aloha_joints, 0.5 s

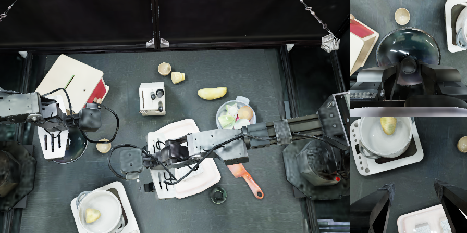R joints 4 7 7 5 38 -6, -51 47 181, -9 59 -80, 99 13 -1, 48. L joints 12 -23 31 0 80 4, 51 244 175, 0 0 -100, -99 -12 0, 25. Camera -215 -23 1007, 36 -2 -93, -4 -100 1
[0.215, -0.393, 0.538, 0.006, 1.391, 0.075, 0.41, 0.062, 0.129, 0.118, 0.079, 0.667, -0.098, 0.77]

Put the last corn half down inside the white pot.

[0.215, -0.393, 0.538, 0.006, 1.391, 0.075, 0.00, -0.034, -0.043, 0.271, 0.119, 0.722, -0.172, 0.77]
